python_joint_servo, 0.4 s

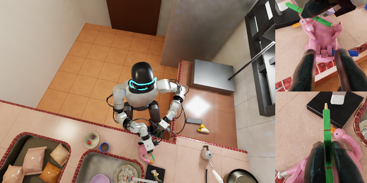R joints -43 -7 25 -6 70 60 -60, 352 17 185, 74 21 -64, 26 -97 -2, 5. L joints 2 51 -14 -38 -42 31 -13, 254 74 181, 63 -65 -42, -72 -70 0, 24. Camera 371 -66 1127, -43 5 -90, 12 99 0
right.servo_j([-0.747, -0.119, 0.436, -0.105, 1.221, 1.051, -1.055])
right.gripper.move(0.005)
left.servo_j([0.037, 0.886, -0.238, -0.671, -0.734, 0.548, -0.234])
left.gripper.move(0.024)

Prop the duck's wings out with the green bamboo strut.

right.servo_j([-0.679, -0.162, 0.442, -0.242, 1.270, 1.106, -1.055])
right.gripper.move(0.000)
left.gripper.move(0.025)
